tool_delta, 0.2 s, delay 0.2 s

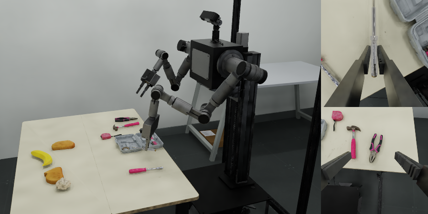R -142 689 2157, -56 79 -24, -40 0 92, 75. L -73 815 1595, -16 99 5, 26 0 97, 11. Camera 872, 0 34 94, 100 0 0

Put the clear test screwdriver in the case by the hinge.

R500500500500500500501 L559606508487501584489
